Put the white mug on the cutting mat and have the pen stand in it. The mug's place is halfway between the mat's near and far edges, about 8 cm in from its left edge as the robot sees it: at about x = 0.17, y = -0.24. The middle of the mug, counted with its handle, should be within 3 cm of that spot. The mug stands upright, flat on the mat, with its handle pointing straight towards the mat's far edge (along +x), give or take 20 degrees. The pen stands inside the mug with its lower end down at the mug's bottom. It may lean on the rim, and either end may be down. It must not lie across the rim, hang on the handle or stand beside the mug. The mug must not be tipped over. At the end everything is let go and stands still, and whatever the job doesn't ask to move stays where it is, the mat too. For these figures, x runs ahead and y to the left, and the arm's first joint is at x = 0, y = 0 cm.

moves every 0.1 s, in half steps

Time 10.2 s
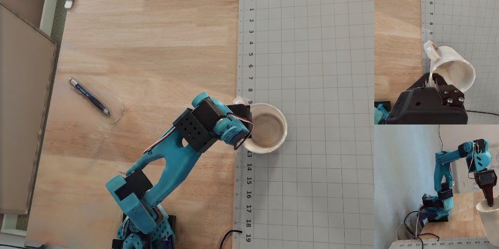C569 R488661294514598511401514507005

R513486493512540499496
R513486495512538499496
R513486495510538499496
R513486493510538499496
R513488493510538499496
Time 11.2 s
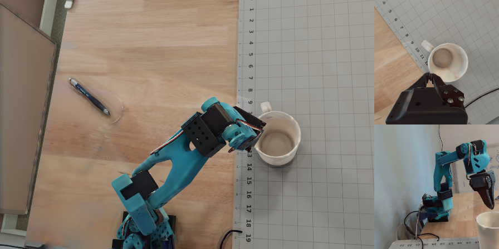C569 R492661292518598512420507560000

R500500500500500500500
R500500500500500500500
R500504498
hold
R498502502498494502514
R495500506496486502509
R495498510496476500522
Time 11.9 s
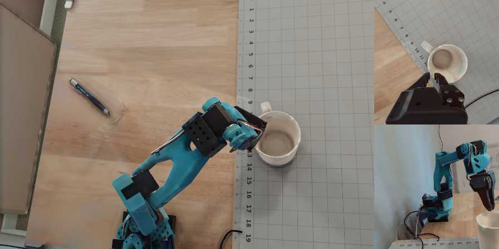C569 R493661292519597513418508556011

R495496514494472499516
R495514512494480503515
R497530512496486504507
R497524506496492504500
R498522504496496504500
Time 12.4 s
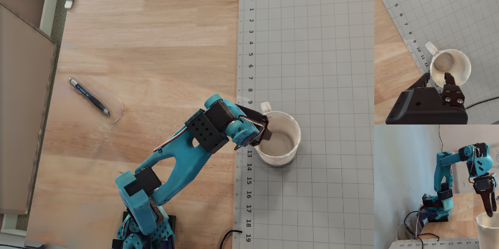C569 R493663294517598512412510547028

R500524504
R498526504
R498522504
R498520504
R498516502496498504500
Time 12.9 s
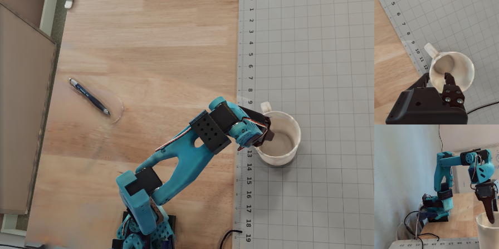C569 R493667294517598512412510546028

R502510500498500504489
R506506497498502502489
R504504496498500502476
R500504498498500502481
R498504500498498504491
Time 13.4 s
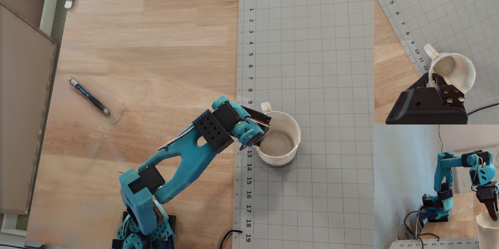C569 R494668294516598512412509546006

R498504500
hold
hold
hold
hold
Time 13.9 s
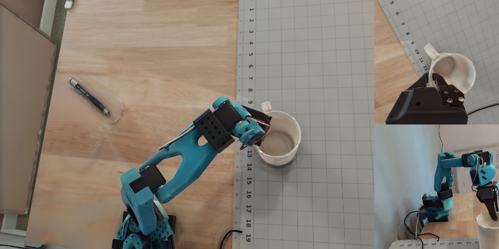C569 R494668294516598511412509546006

hold
hold
R500486500500500498496
R500470500502500496496
R504460500507512495496
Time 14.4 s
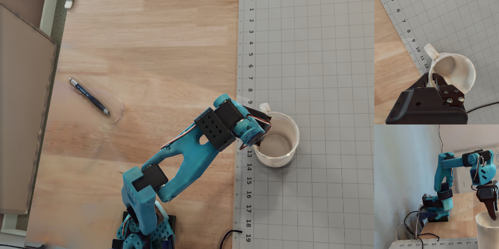C569 R493668294512599509412507546006

R512454505513524491496
R519460512517532488496
R519472512517534490496
R513494507508526497496
R510502505504518500496
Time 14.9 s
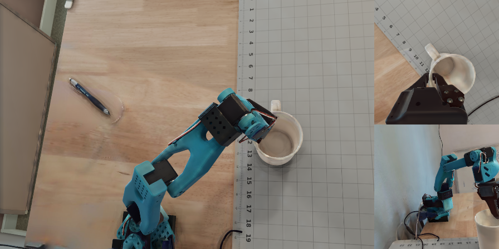C569 R495667295514599510424504565005

R508502505504514500496
R508492503504510496496
R504496502504506496496
R502502502502504498496
R502502500
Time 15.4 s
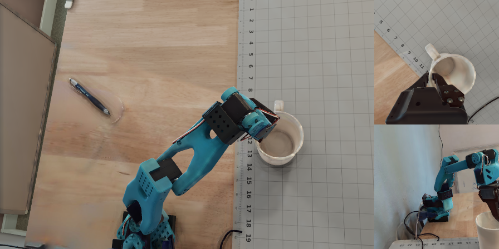C569 R496667296514599510427503568005

R502508500500504500496
R502508500
R502504500500502500514
R500504500500502500510
R502502498500504500507
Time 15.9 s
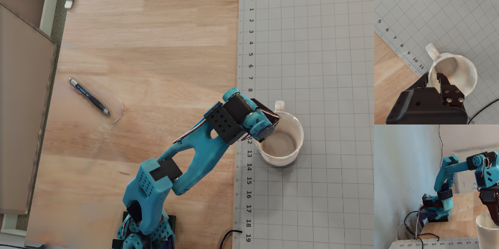C569 R496669296513599509427503568014

hold
R500496498
R500496500
R500496500500502498510
R500496502502500498510
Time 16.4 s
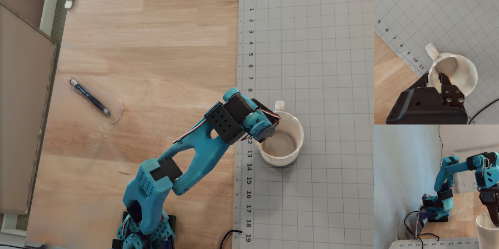C569 R496669296513599509428503569019

R500498502500500500508
hold
hold
hold
hold
R496478498505500494500
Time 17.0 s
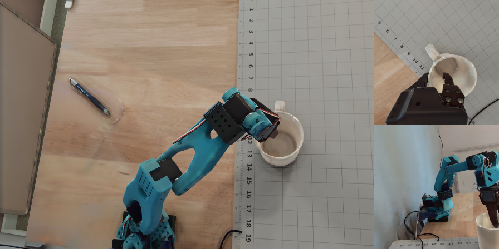C569 R496668296514598510428503569024

R494454497509500489500
R468448501509490487500
R445454507507480489500
R434484514503472494500
R432510519498466500500
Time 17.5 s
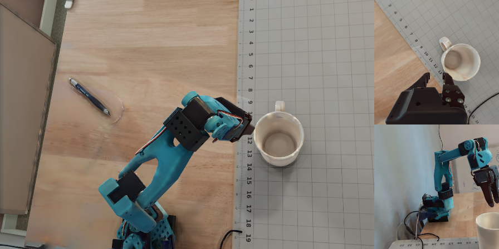C569 R485660297520596517421505561024

R448514513496474502500
R450510515496472500500
R438514518496462502500
R457510512498474500500
R459508512498474500500
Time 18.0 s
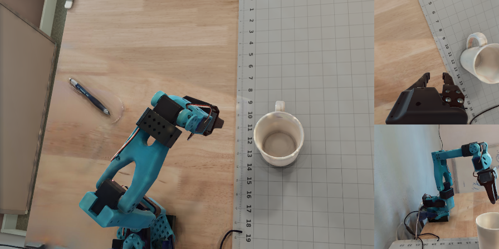C569 R473663300513597518409505541024

R444512519496464500500
R436516520496458500500
R436516516496460500500
R438514516496460500500
R440514516498458500500
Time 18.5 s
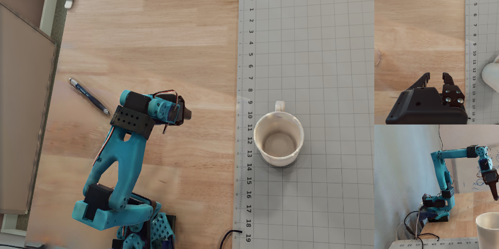C569 R457667304506598517401505509024

R440514516496458500500
R438514516496458500500
R438516516496458500500
R438518514494460499500
R436518514494460499505
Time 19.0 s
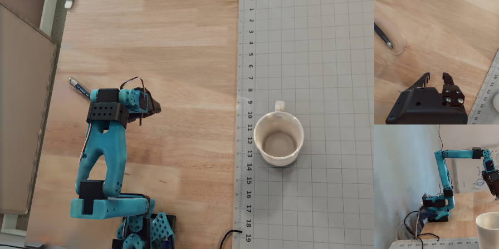C569 R442672308501599514403504475025

R436516516496458500505
R434514520498458498500
R432516519498458498500
R432516519496460498500
R438514518498466498500
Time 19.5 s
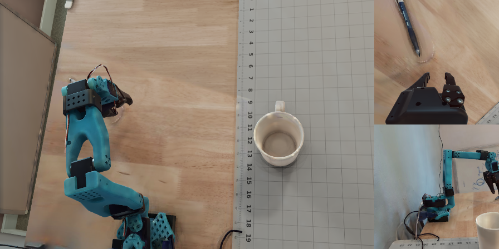C569 R425676313498599511417504444029

R453510511498474498500
R461510508498478498500
R465508507498482498500
R472506503496484498500
R478504504498486498500
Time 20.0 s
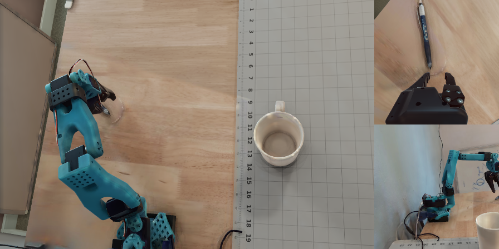C569 R417678316497600509426504433029

R482504502498488500500
R482504500498488498500
R482504500498490500500
R482504500498490500500
R484504500498490498500
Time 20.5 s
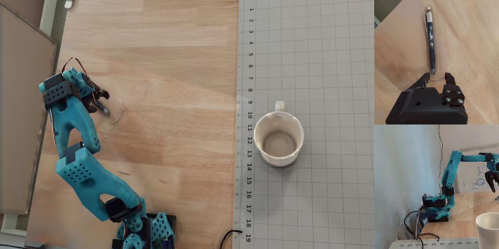C569 R413679317497600508430504429029

R488502499498492498500
R494500499
R496500498
R496500496
R496500496
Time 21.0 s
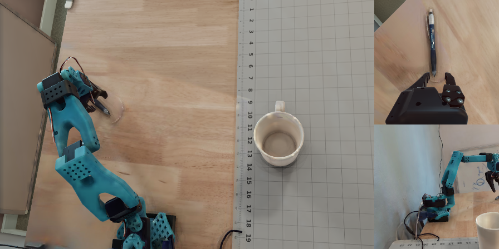C569 R412679317497600508431504428029

hold
hold
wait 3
R500510502
R500520502500498500500
R500528502
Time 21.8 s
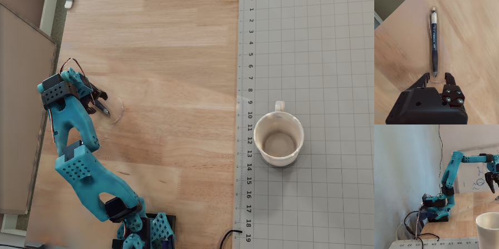C569 R412681317497600507432503426029

R500530502
R500526500
R500518502
R500516502
R500516502
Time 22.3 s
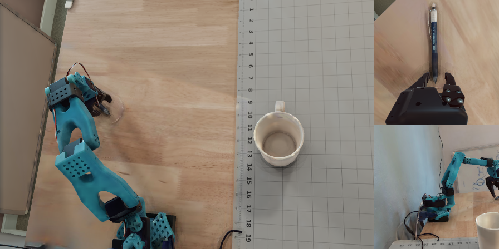C569 R412686317497600507432503426029

R498516502
R504510504502500500492
R507504509502500500492
R505502509500500500474
R504502504500502500478
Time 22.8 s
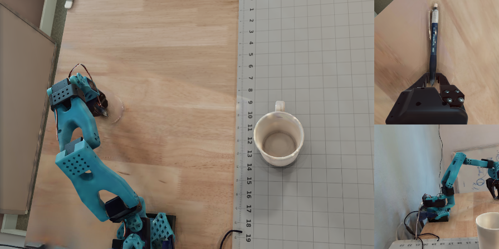C569 R411688318497600507434504425012

R504504502502502500489
R504504502500502500490
R504500502500502500490
R504502502500502500490
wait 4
R502478500
R502454498
R518430500510490503490
